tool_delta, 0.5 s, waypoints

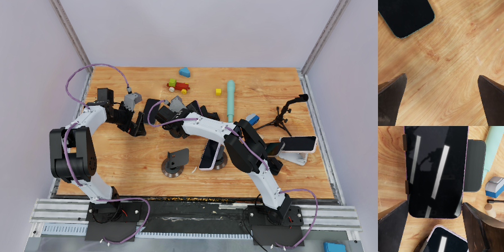R 23 886 537, 30 66 69, 77 -60 23, 70. L -234 885 524, 58 75 33, 72 -28 -63, 91. Camera 959, -1 86 51, 100 1 0

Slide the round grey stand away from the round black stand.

R500503499500500500480 L483559454478537538501
